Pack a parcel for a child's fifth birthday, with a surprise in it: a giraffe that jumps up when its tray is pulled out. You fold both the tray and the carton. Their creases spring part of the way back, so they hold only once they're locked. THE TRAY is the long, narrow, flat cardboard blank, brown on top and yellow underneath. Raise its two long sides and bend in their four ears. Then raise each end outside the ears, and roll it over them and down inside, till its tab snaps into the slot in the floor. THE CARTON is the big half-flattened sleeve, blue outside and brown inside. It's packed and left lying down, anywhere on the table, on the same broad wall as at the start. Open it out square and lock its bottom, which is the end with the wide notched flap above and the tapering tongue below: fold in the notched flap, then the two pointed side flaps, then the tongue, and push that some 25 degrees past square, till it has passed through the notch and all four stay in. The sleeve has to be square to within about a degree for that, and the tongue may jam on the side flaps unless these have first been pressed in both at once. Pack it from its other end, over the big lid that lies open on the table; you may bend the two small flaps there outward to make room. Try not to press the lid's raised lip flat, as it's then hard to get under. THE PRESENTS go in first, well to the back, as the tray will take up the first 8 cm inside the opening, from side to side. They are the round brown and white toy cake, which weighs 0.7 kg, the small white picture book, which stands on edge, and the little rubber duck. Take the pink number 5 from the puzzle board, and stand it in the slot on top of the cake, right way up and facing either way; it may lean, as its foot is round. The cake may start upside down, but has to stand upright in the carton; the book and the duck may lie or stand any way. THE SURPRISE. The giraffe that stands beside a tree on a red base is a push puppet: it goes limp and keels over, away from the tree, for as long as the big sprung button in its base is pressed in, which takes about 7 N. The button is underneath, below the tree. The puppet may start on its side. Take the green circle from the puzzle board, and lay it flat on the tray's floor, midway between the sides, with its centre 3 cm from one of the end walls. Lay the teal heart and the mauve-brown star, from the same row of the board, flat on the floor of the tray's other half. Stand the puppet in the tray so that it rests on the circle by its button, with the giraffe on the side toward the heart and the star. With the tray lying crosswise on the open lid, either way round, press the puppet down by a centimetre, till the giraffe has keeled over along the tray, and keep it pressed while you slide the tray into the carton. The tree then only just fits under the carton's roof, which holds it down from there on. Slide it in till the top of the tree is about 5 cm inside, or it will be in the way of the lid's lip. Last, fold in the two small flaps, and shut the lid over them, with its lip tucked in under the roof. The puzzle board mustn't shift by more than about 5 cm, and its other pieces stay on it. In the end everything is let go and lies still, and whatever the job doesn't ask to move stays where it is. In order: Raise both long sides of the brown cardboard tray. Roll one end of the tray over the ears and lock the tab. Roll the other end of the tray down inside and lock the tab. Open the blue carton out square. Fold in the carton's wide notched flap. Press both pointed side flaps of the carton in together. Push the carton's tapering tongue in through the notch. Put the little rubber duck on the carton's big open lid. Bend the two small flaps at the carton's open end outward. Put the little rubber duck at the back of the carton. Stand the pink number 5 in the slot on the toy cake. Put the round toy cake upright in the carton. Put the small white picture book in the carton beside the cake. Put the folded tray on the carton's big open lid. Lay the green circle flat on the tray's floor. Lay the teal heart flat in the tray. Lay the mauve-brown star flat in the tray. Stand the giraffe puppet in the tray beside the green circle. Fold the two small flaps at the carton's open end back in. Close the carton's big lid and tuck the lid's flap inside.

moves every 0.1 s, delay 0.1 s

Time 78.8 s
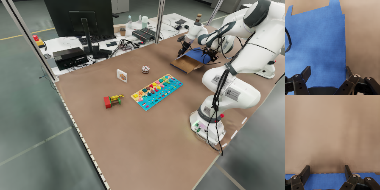C548 R616690573487598513569500572080e735583545 L660667523496592540569532435080e642543405

R496503504497499497500 L499500502
R500502499495500496500 L499499502500501499500
R505500494493501494500 L499497501
R509500488493501493500 L499495497499501499500
R510500485493501493500 L500494492498501499500
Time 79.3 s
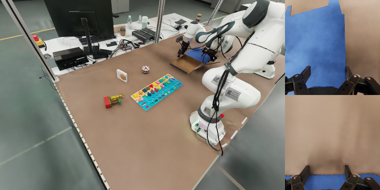C548 R617691572495600505569500572080e734589547 L660666524497592540569531434080e641542405

R512501481492501493500 L503495486
R513500482492502493500 L503495485499502498500
R513500482493502494500 L503496484
R513498482493502494500 L503496484499502498500
R513498482493502494500 L504497484
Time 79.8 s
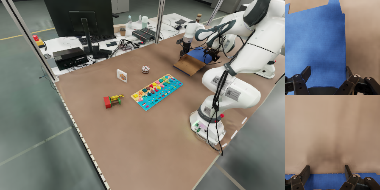C548 R624691562507599493571500570080e734592547 L661664518500593537567528432080e638539402

R514498483492502493500 L504497484499502499500
R512498483492502494500 L503498485499502499500
R512498482492502494500 L502498486498502499500
R512497482493502494500 L502498487498502498500
R513497482492502493500 L503498486498502498500
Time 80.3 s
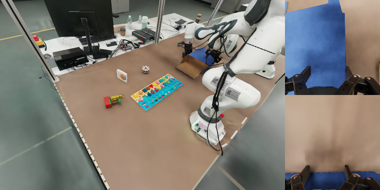C548 R631691552519596480573500568080e733594547 L664663511503594535566525429080e635536398

R512498483492503494500 L502498486499502498500
R511499485493502495500 L503499487499502499500
R506498491496501497500 L502500492
R505497491497501498500 L501500493
R505497492497502498500e501497502 L501500494500501499500
